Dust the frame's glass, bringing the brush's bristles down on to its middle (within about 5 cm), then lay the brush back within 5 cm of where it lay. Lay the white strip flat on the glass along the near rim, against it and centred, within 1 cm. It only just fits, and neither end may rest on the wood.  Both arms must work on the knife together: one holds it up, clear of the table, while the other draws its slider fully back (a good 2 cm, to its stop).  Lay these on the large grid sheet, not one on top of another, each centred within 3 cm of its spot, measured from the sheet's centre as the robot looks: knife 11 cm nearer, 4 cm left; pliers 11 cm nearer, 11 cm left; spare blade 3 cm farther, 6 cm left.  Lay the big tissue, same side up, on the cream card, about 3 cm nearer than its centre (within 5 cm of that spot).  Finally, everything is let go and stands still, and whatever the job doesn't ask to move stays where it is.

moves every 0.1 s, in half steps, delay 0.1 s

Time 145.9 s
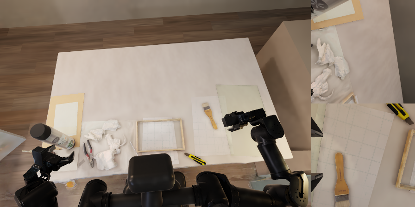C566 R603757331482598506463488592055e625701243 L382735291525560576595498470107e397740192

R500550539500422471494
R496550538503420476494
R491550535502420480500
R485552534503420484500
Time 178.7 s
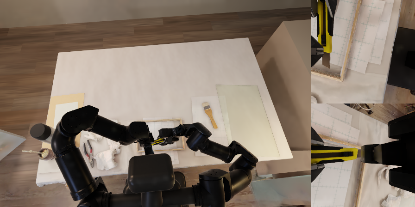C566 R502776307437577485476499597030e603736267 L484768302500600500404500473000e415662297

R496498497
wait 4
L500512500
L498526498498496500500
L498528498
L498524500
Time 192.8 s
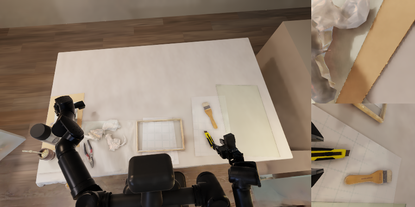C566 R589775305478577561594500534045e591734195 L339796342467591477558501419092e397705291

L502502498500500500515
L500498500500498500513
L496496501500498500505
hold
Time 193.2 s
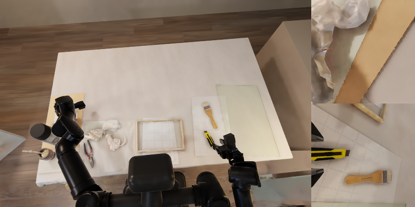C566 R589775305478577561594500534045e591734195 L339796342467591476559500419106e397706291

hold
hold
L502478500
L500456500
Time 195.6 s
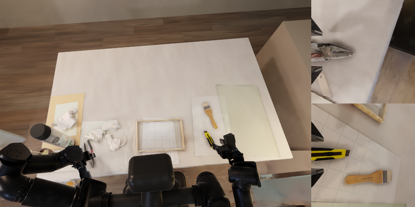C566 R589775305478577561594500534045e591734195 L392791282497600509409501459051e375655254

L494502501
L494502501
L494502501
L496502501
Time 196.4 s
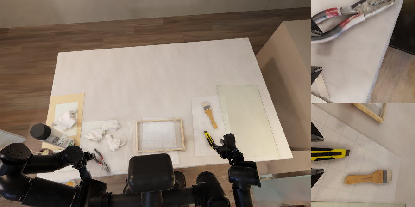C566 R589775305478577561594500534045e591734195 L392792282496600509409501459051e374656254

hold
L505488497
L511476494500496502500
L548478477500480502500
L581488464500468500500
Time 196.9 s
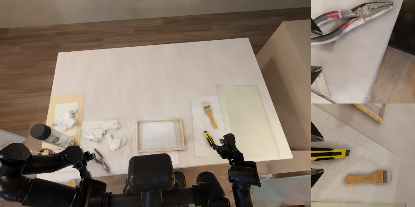C566 R589775305478577561594500534045e591734195 L394788282493599510412498453051e373657252

L604500450499464496500
L604506452501464496500
L577518465499476496500
L548528475497488493500
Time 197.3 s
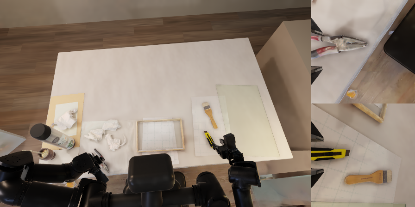C566 R589775305478577561594500534045e591734195 L411790273492599508425499434051e368666249

L516518491
L506508493
hold
hold
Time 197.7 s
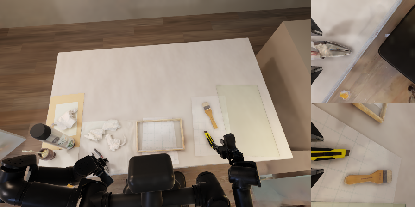C566 R589775305478577561594500534045e591734195 L414792272493599508426500432051e366673248

hold
hold
L500502502
L500504502
L502504502
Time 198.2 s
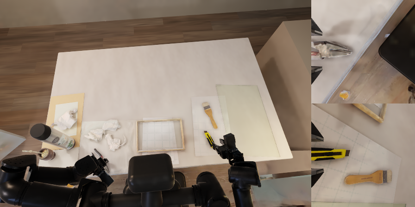C566 R589775305478577561594500534045e591734195 L413792273493599508427500432051e366674248

L502504500500498500500
L502504500
L500506500
L500506500
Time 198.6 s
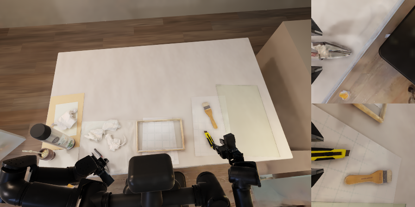C566 R589775305478577561594500534045e591734195 L414793273493599508427500431051e366676247

L500506500498498500500e495516487
L502506500e493516484
L501504504
L502504502
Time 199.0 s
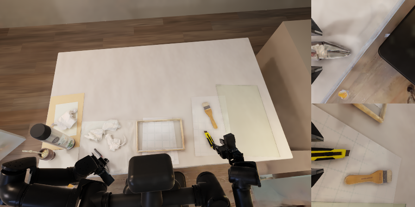C566 R589775305478577561594500534045e591734195 L414794273493599507428500431051e365678246

L500504500
L500506498
L502506498
L502506498
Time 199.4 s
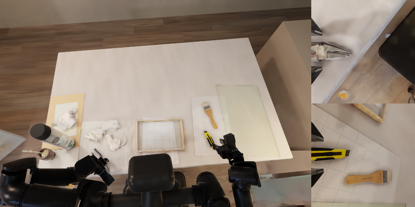C566 R589775305478577561594500534045e591734195 L414795273493599507428500431051e365679245

L500506500
L500506500
L500504498
L502504498
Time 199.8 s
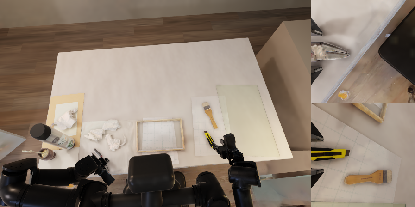C566 R589775305478577561594500534045e591734195 L413796273493599507428500431051e364681245

L500506498e495514485
L500506498e495516485
L500500500
hold
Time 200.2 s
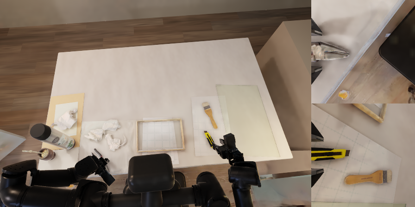C566 R589775305478577561594500534045e591734195 L414796273492599507428499431051e364682243

L500498500
hold
hold
hold
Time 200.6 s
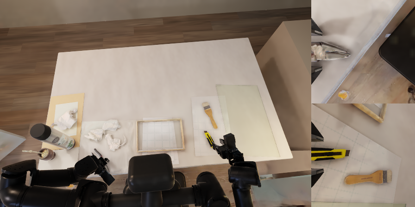C566 R589775305478577561594500534045e591734195 L413796273492599507428500431051e364681243

hold
L500498498500500500491
L500496498500500500491
L500496500500500502460
L500498500500500502460
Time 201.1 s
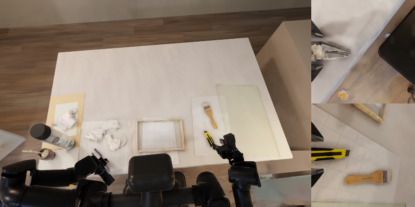C566 R589775305478577561594500534045e591734195 L413796273492599507428499431036e364681243

L502500500500500500465
L500500502500500500465
L500500502500500500465
R479498512500490500500 L500480502
R457496522500480498500 L500462502
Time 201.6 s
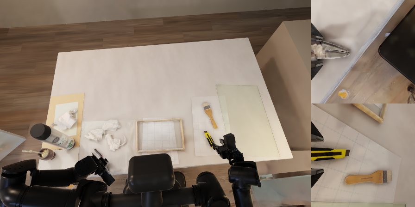C566 R589775306478577560594500535045e592734196 L413795273492599506428499431036e364679244

R424494540500466498510 L505426507502506500490
R402492551500456500510 L511404508502510500490
R388490559500450500514 L543414527504542501490
R387490562500448498509 L573438544504568501490
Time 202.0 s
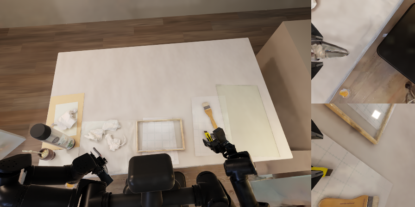C566 R573774313464577553583500556054e602733207 L416782273493600506423499436036e369665247

R382488557500446498512 L590468549502580500490
R380486555500444498508 L594490550502582500490
R377484540500442498510 L597502546502582498490e539524610
R379482530503440496507 L599504543500584498490e567502622
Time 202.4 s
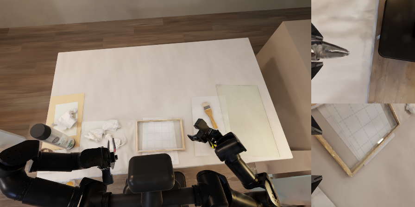C566 R546773323445578531551501586068e613730237 L436775283498599510400499494036e376662263

R378482509503436495507 L599506543498584500490
R378482495504434493500 L599504547500584500490
R380480477503436495500 L597504546502582500490
R381478463505436495500 L597504546502582500490
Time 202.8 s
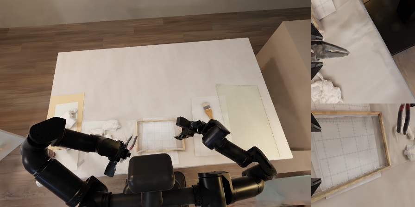C566 R522771320440580504508501600074e612727262 L455776291505600508414500551036e395660284

R383480453505438497500 L597504546502582500490
R388482450503442496500 L597502546502580500490
R414486462503456496500 L580502539502566500490
R434488472502466498500 L567500532502552500490e556522528
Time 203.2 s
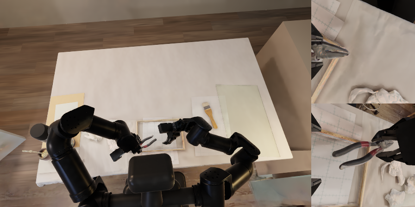C566 R501768310445582482469500595074e602729278 L474777299509599505454500589036e415658295

R466492489500482498500 L536500516500526500490e519524516
R486496499 L520500504498506498490
R497498505e495508497
Re497510495
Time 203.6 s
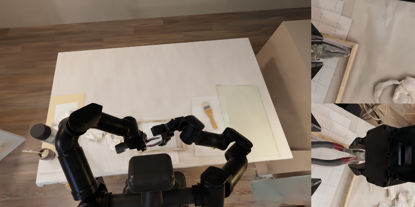C566 R498767309448583479462500592074e597730283 L478777301509600503465500594036e420660297

hold
hold
hold
hold
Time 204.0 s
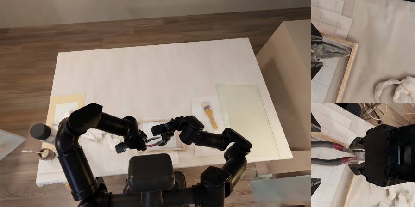C566 R497767309447582478462500593074e597731283 L478777301509600504465500594036e420660298

R493514496502502502500
R486528491
R481538484498502502500
R479540485498502502500
R480536488
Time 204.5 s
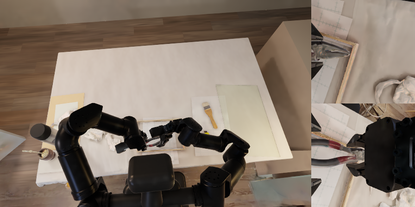C566 R494774308446582480464499593074e595733281 L478777301509600504465500594036e420660298

R482530488
R489516494500500500460
R495506495500500500460
R498502500500500500460
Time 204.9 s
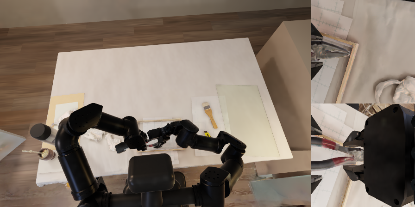C566 R492777306446582480464500593055e594736281 L478777301509600504465500594036e420660298

R498500500500500500460
R500500500500500500460
R500500500500500500460
hold
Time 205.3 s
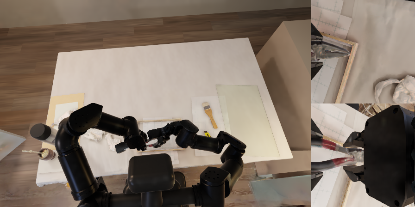C566 R492777306446582480464500593055e594736281 L478777301509600504465500594036e420660298

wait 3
L500500500500500500521
L500500500500500500521
L500500500500500500518
L496502501502500502506
L496502501
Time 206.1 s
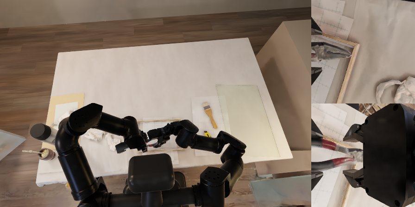C566 R492778306446582480464500593055e594736281 L478777301510599504464500593054e420659297

hold
hold
R517500506 L498482500
R534500513 L498466500
R572502517500520498490 L502454502
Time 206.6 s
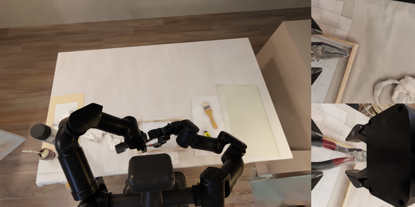C566 R494777307445581480464499593055e597734278 L478774301508600504465500594055e420658297

R599504514501536496490 L501454504e477486485
R606506493499558494490 L503470505e477502493
R597506477497576495490 L505488503
R596506463496580497490e521538357 L504498501
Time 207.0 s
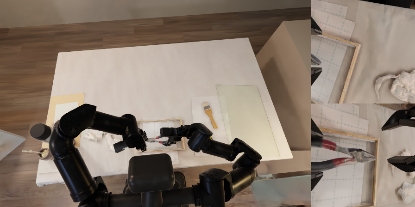C566 R510777310444583499496498600055e606732265 L478769301508600504465499594055e417656295

R602508462496582497490e492556339
R612510460494582499490
R620508462494580501490 Le489516504
R626508473496574501490 Le487518503
